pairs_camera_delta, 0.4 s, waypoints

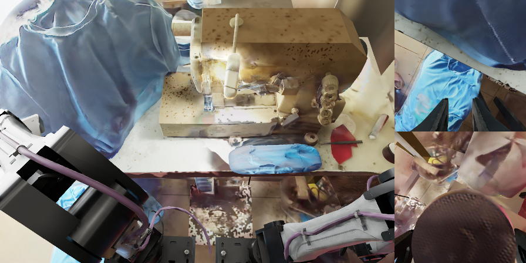R 432 276 736, 39 21 89, 55 73 -42, 88. L -352 73 642, -13 24 96, 89 -40 22, 22. Camera 714, -2 -52 -85

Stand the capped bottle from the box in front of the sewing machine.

R: position x=+9 y=+2 z=+14 rotation rx=-0.5 ry=+1.3 rz=-0.8 grip=+1 | L: grip=+1
